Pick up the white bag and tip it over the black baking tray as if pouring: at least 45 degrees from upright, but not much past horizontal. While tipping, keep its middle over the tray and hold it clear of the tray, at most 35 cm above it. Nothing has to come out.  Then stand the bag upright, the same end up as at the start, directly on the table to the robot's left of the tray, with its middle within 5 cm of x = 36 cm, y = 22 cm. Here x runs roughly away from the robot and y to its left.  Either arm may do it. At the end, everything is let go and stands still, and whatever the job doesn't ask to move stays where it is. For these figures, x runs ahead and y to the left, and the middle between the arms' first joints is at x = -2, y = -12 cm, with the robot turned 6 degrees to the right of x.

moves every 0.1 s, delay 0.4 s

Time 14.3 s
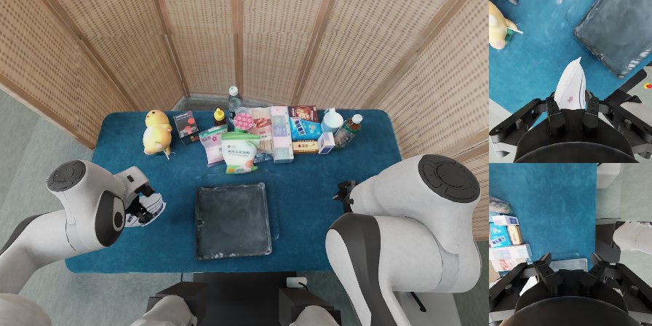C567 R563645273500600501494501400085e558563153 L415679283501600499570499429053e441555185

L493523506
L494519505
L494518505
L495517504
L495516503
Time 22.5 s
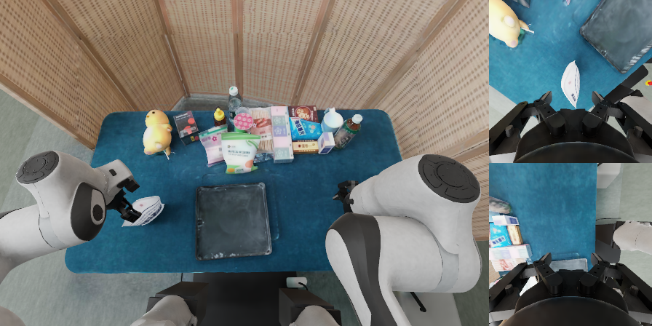C567 R563645273500600501494501400085e558563153 L408670285500600500569500428085e441556182

done
